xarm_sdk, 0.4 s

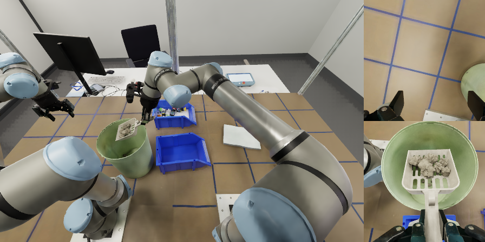R 343 119 408, -6 39 -92, 99 11 -1, 21. L 399 543 379, 0 0 -100, 25 -97 0, 88. Camera -100 -70 917, 65 2 -76, -1 -100 -3
right.set_servo_cartesian([343.5, 119.5, 408.4, -179.1, -23.3, 95.9])
right.set_gripper_position(206)
left.set_servo_cartesian([399.0, 542.8, 378.9, -179.9, -0.1, 14.6])
left.set_gripper_position(850)

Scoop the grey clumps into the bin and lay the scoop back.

right.set_servo_cartesian([341.5, 134.1, 378.9, -179.1, -8.1, 95.6])
right.set_gripper_position(4)
left.set_servo_cartesian([399.0, 542.7, 378.6, -179.9, -0.1, 14.5])
